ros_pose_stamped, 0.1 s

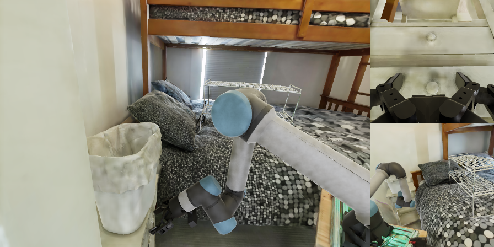R 615 283 -137, 59 49 -65, -64 77 0, 85. Camera 182 630 475, 60 -73 -33, -76 -65 3
pose: {position: {x: 0.6152, y: 0.2830, z: -0.1365}, orientation: {x: -0.311, y: 0.852, z: 0.143, w: 0.396}}
gripper: {position: 0.0847}

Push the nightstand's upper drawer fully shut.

pose: {position: {x: 0.6173, y: 0.2871, z: -0.1401}, orientation: {x: -0.310, y: 0.852, z: 0.147, w: 0.396}}
gripper: {position: 0.0848}
